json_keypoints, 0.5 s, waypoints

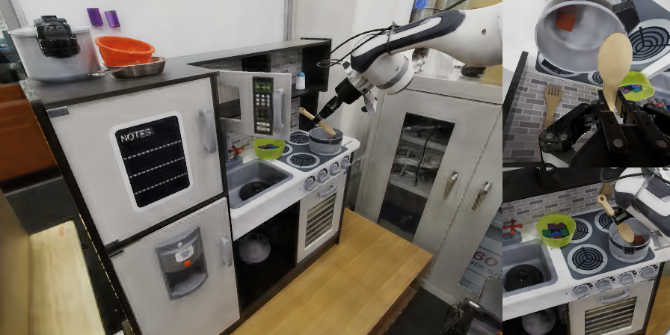R 773 -343 127, 61 26 -75, -39 92 -1, 19. Camera 234 444 468, 66 -57 -50, -67 -74 -4
{"arm": {"points": [700.2, -374.0, 217.1, 781.1, -361.3, 127.2, 765.7, -325.5, 126.9]}}

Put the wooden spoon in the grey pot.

{"arm": {"points": [699.2, -389.3, 217.9, 781.4, -368.0, 132.5, 774.1, -349.4, 132.5]}}
